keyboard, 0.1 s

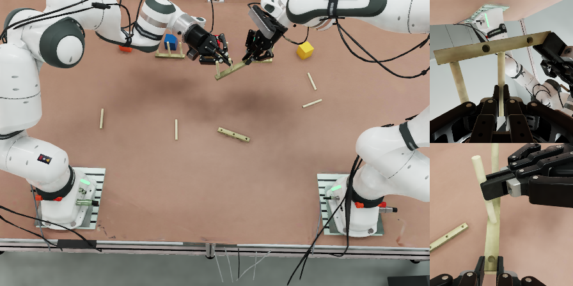R 132 927 739, -54 79 -29, -48 0 88, 17. L 61 886 698, 76 8 -65, 64 -30 71, 8. Camera 1169, 1 91 40, 100 -2 0

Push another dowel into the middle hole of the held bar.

R> x17 L> x8
